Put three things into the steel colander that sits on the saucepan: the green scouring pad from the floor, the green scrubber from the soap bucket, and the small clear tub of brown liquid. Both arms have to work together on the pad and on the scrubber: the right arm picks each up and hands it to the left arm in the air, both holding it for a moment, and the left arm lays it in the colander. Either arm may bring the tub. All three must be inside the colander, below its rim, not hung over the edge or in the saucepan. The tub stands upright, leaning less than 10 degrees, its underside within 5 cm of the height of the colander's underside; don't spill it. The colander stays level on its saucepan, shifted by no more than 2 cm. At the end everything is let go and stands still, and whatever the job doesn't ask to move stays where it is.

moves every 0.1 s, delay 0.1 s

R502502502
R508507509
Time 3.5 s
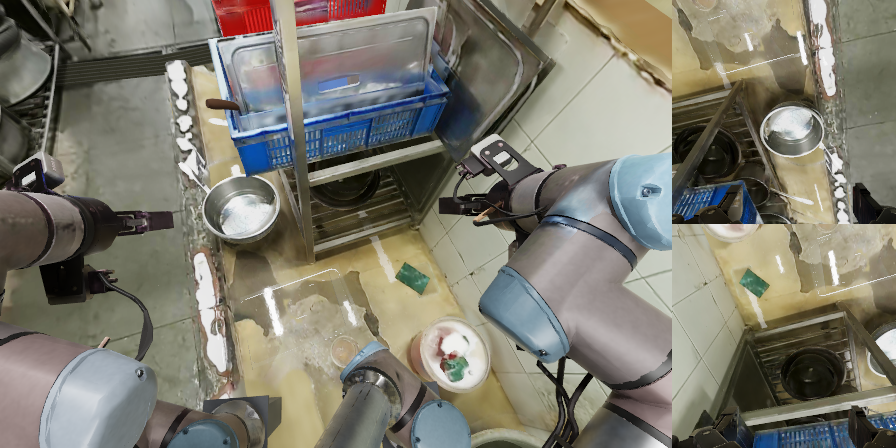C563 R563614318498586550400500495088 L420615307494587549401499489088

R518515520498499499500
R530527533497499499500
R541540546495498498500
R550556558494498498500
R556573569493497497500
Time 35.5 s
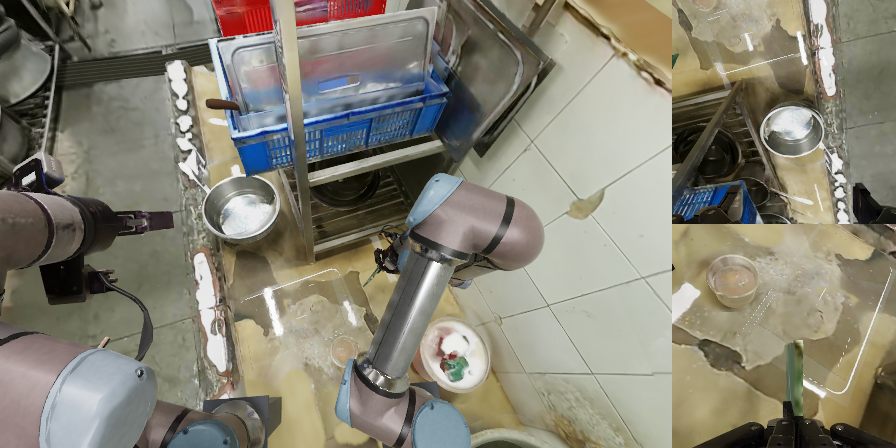C563 R545780337459589482432483571001 L420615307494587549401499489088

R431429457471535520499
R442437464474530517499
R454448471478524513499
R467462479483517509499
R479476487489511506499
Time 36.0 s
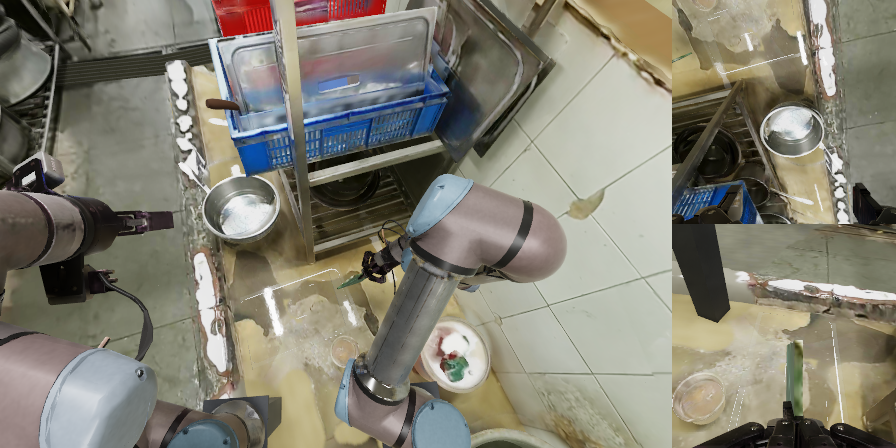C563 R527761326437574476461496592001 L420615307494587549401499489088

R488486493493506503499
R494493496497503502499
R497497498
R498498499
hold
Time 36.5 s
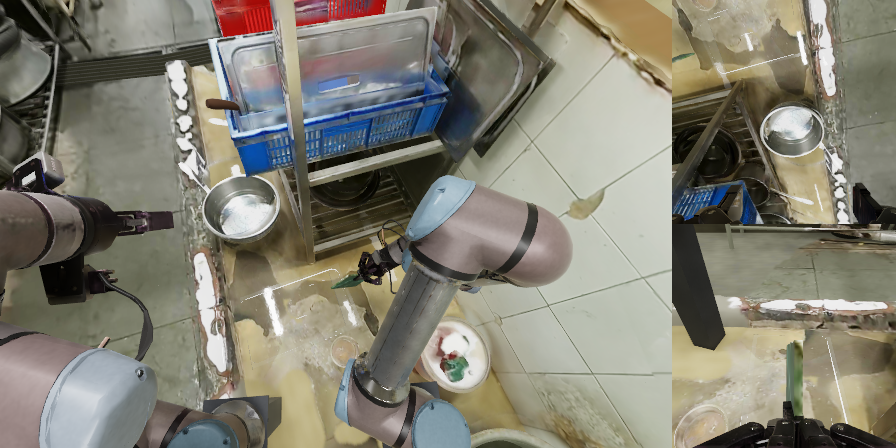C563 R524757324434571476466500594001 L420615307494587549401499489088

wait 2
L501501502
L504503507500501500500
L509507516500503500500
L516513526500505499500
L524520537500508499500
L531528547500510499500
L539535556500512498500
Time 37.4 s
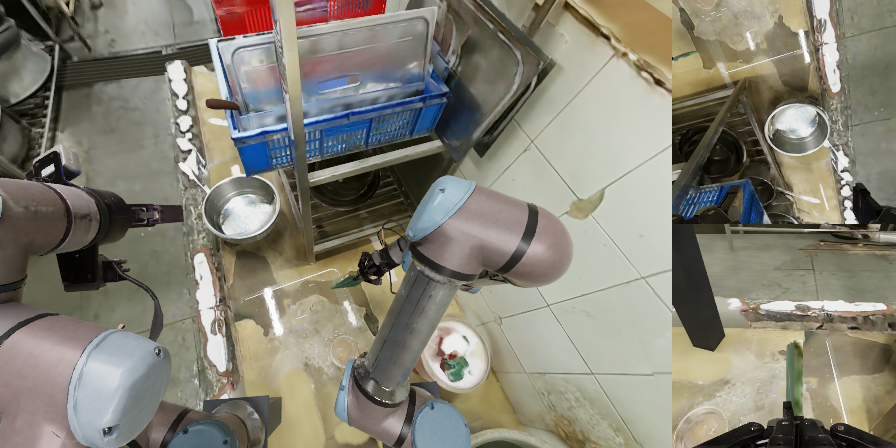C563 R524757324433571476466500594001 L425618314497587549400500494088

L546543563500514498500
L552551568501516498500
L558560570501517498500
L563569571501519498500
L568577569501520497500
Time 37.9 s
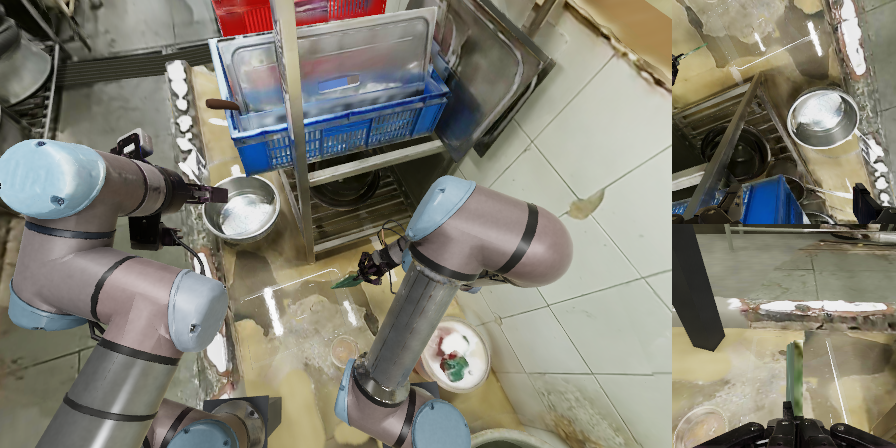C563 R524757324433571476466500594001 L439632334506587549400502510088

L572585565502522497500
L574592559502523497500
L557573542502518498500
L558577536502519498500
L560583529502520498500
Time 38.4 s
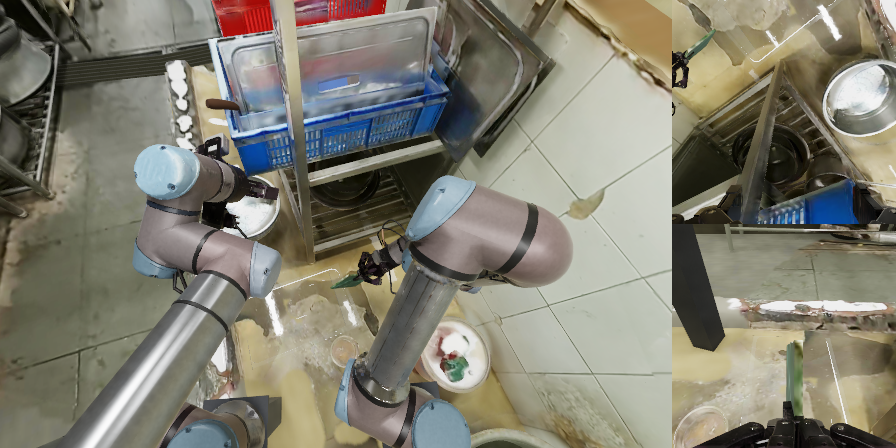C563 R524757324433571476466500594001 L460657352519585548405504531088

L565594525503522497500
L569603518503524497500
L569608509504525496500
L567609499504526496500
L563608488505526496500
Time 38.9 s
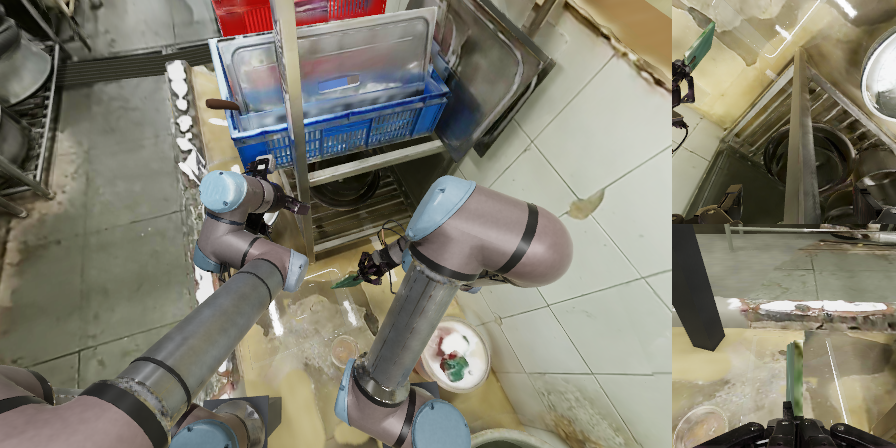C563 R524757324433571476466500594001 L479686359533583545415506552088

L558605478505526496500
L553601468505525496500
L547595460506525496500
L542588453506524496500
L536581448506523496500
